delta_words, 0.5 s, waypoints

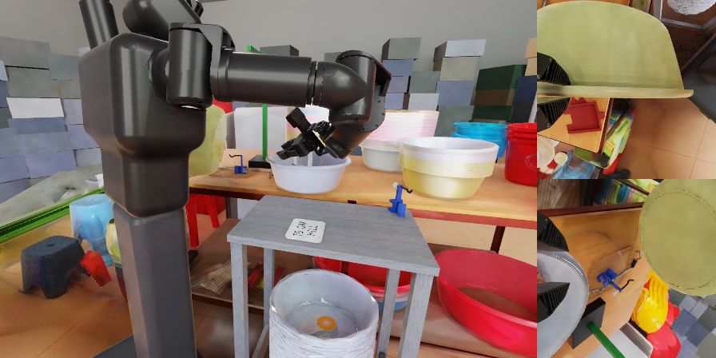R 55 179 1006, -58 35 74, 51 -55 66, 33. L -298 -33 1114, -17 98 6, -98 -17 6, 11. Camera 360, 0 28 96, 100 0 0

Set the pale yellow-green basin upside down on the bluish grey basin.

R left 27 down 2 near 22 tipaway 2 ccw 1 tipleft 8 L right 13 up 5 near 15 ccw 8 tipright 3 close 11
